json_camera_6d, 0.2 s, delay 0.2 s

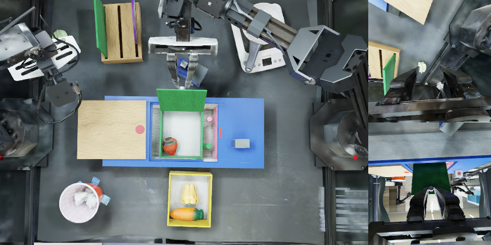R -5 -84 675, -2 85 52, 100 3 -1, 13. L -325 -141 716, -22 4 97, -86 47 -21, 53. Camera 848, 1 -6 -100
{"right": {"position": [-0.005, -0.084, 0.675], "rotation": [0.022, -0.521, 0.853, 0.999, 0.032, -0.006], "gripper": 0.013}, "left": {"position": [-0.325, -0.141, 0.716], "rotation": [0.467, 0.882, 0.067, -0.857, 0.470, -0.213], "gripper": 0.053}}

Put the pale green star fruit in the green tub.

{"right": {"position": [-0.005, -0.084, 0.675], "rotation": [0.022, -0.521, 0.853, 0.999, 0.032, -0.006], "gripper": 0.000}, "left": {"position": [-0.357, -0.233, 0.773], "rotation": [0.289, 0.953, 0.090, -0.956, 0.293, -0.033], "gripper": 0.058}}
